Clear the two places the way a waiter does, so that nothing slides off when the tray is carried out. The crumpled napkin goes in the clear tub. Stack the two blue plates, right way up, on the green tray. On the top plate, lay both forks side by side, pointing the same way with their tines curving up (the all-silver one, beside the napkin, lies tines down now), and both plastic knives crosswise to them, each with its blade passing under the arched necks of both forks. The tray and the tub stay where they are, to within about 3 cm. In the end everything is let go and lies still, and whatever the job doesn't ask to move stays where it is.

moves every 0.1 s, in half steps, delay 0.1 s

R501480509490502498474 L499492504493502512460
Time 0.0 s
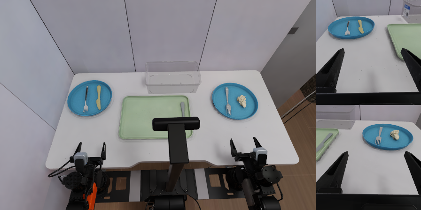C556 R593681328494506600600499506097 L429683324498509600600501502097

R506460517479504494475 L499484508485504527460
R512432546457508490487 L499470519470508549460
R514418570440508488500 L495464528458508565461
R521428607429508490500 L492464542450514568473
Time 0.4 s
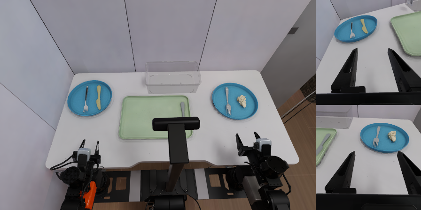C556 R594670331497519598600496503073 L429678325497519598596528497043

R526440637422506491500 L482470551446514567490
R550472663419512494500 L503492548447524552500
R540494634437508497500 L500500543461522534500
R532510598453506499500 L486502531478512517500
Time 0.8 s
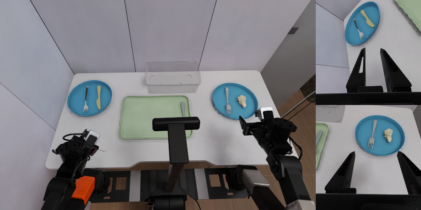C556 R597660346502548588600492503073 L428672333496544590574562473025

R538524611451506500500 L455488545472508532500
R545546621447504503500 L439488569461526551500
R555568635445504504500 L432504587451534548500
R559602624444506506500 L429538588447542537500
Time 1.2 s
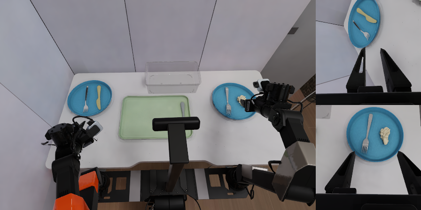C556 R603661367504570572600492502073 L422669341494558581546574451025

R561618618446504507500 L424552591447548531500
R560632600450504508500 L411574586452550524500
R558638587454504508500 L405588583456554519500
R545616560465502508500 L400606570461554511500
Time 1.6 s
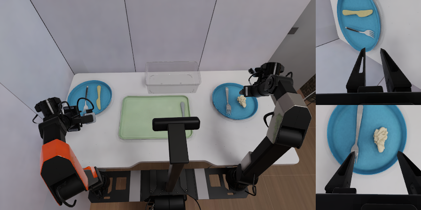C556 R613678387502587548600497501073 L410675355500577563504563423025

R535590542474502507500 L399614561468552505500
R521552519484502502500 L417602543475538499500
R510524506493500502500 L437584529481524495500
R504508500 L469548514487510495500
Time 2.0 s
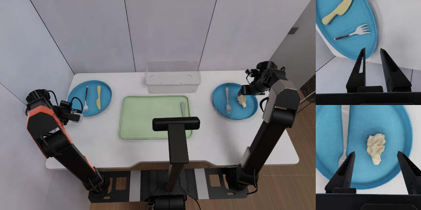C556 R618692394499593535600500501073 L395691365512587548472549418025

R505500498 L485524505495500496500
R507500498 L490508503
R505500498 L490506503
R505502498 L490506503
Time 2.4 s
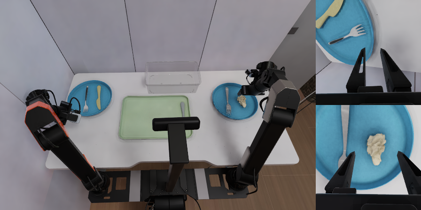C556 R618692394499594535600501501073 L394694366515589544470546417025

R505500498 L490508503
R505500498 L490506503
R505500498 L490506503
R505500498 L490506503
R505500498 L490506503
L490506503
L491506501
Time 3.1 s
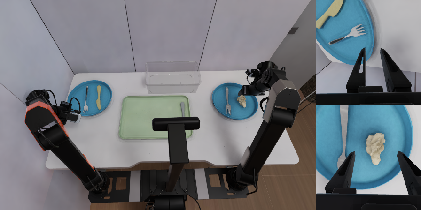C556 R619692394499594535600500501073 L394694366515588544470547417025

L491506501
L492506499
R499516502501500498489 L490520505
R499532502500502500489 L489534513
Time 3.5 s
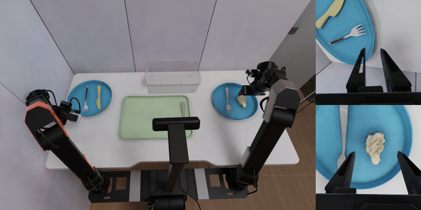C556 R619692395499593536600500501070 L394694367515588545470547417025

R500500500500500500500 L500500500500500500500
R500500500500500500505 L500500500
R500498506503502499505 L498496499
R499502502
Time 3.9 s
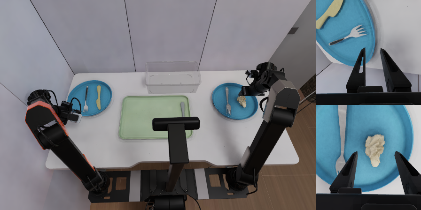C556 R619694395500593536600500501065 L394695367515588545470547417025

R499502497
R499502497
R495516496499500502495 L499510504502494505500
R494530493497502501495 L499522508503488508500
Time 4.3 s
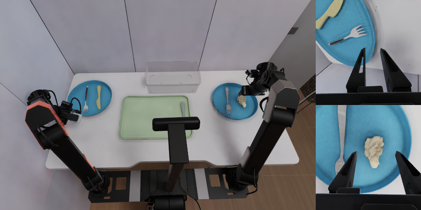C556 R619694396500593537600499501066 L393696368514588545471547417025

R495544492 L506534511501490509500
R494550493497504501500 L518540514500494506500
R496546494 L522534515
R495540496 L520530510
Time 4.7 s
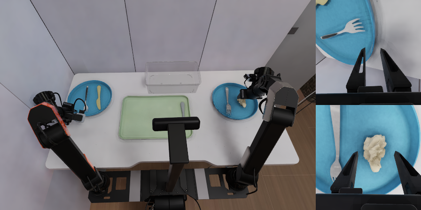C556 R619701394501593536600500499062 L391702371505588548475548416025

R496526499 L515520506
R495518496 L516512504
R496510499500500500460 L514506501
R496506499500500500460 L514502501
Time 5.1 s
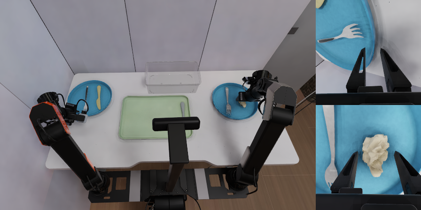C556 R620705394500593536600500498055 L392705372505588548475548416025

R496504500500500500460 L513500499498504499475
R496502499498500499471 L513500499498504499475
R496502499497500501473 L513498499500504500489
R494502500499500502473 L513498501500502500493
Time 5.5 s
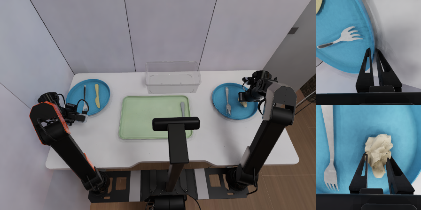C556 R620706394501594535600500498028 L392706372505588547475547415008

R496504500500500500473 L513496501500502500493
R496502500 L513496501500504500493
R496502500 L513496501
R496500500 L513496501
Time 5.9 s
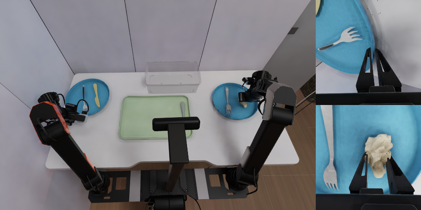C556 R620706394501594535600500498028 L392706372505588547475547415008

R496502500 L513498501
R494502500 L513498501
R496502500 L513498499
R494502500 L513498499
R494500500 L513498499
R496502500 L513496501
R494502500 L513496501
R494502500 L510496502
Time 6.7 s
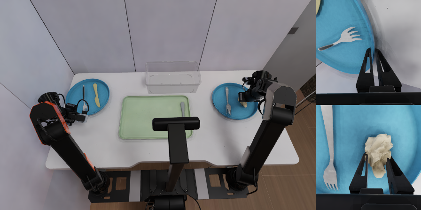C556 R620706394501594535600500498028 L392706372505588547475547415008

R494502500 L510496502
R494502500 L511498500
R494502500 L513496501
R496500500 L511496500
L510496502
L510498502
L510496502
L511496500
L511496500
L510496502
L510496502
R498486499 L511490500
R498470499 L513484501
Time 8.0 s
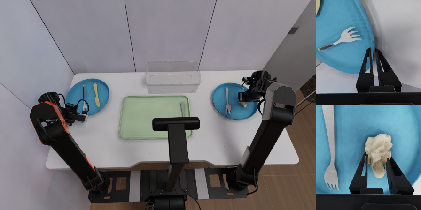C556 R619706394501594535600500498028 L392706372505588547475547415008

R486442508504498501490 L510468502
R475422516508496501490 L509452504
R435424530519488501490 L505440508506502502493
R401434539525484501490 L503438508507502503493
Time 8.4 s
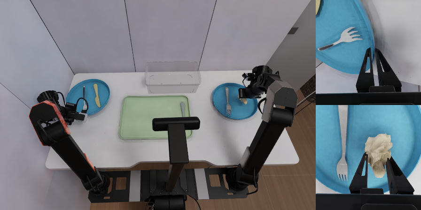C556 R615697395499593537600501500028 L393703371507590544476544414008

R378442543527480502490 L503448508507502503493
R376444544529480503490 L504460506506502502493
R377448545528480505490 L504474506
R376448544528480505490 L505482504
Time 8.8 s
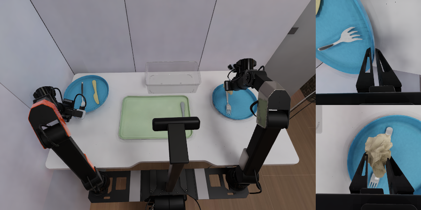C556 R592686404491585552599503513028 L393696371507589545476545414008

R377450545529482503490 L505486504
R374448548529480503490 L505486504
R377464551526480504490 L505486504
R379480556522482504490 L505486504
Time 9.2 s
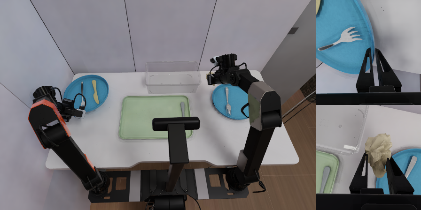C556 R567675412481573566597501526027 L393696371507589545476545414008

R387512565516484504490 L505486504
R389534577511486504490 L505486504
R405564579504490501490 L505486504
R415582576500490500490 L505490504
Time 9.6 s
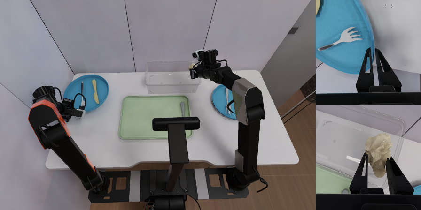C556 R545674425472563572593501536027 L393695371507589545476546414008

R439598569496492499490 L503494503
R457604561495496496490
R476598546495498496490
R483586532
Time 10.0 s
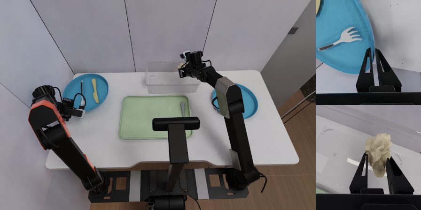C556 R534687437469562572592501539027 L393694372506588546475546415008

R492562521
R497540514
R499516508
R502504505
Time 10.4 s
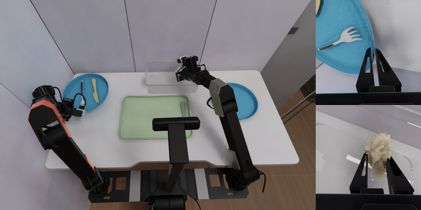C556 R532698440469564570592501540027 L393694372506588546475546415008

R503500503
R503498503
R503498503
R503498503
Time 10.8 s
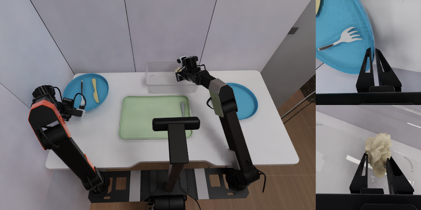C556 R532698440469564570592501540027 L394694372506588546475547415008

hold
R503498503
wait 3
R504502501
hold
